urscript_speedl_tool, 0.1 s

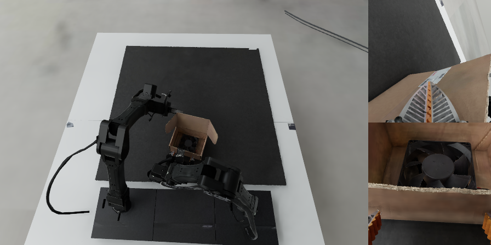R -22 973 324, 23 58 78, 96 -2 -27, 90. L -33 848 507, 92 39 -2, 34 -82 -46, 0. Camera 1024, -1 88 47, 100 2 0

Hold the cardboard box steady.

speedl(in_tool([0.000, 0.000, 0.000, 0.01, -0.03, 0.00]), a=5) # right
rq_move(0) # right
speedl(in_tool([-0.157, 0.096, -0.033, 0.02, 0.01, 1.03]), a=5) # left
rq_move(255) # left
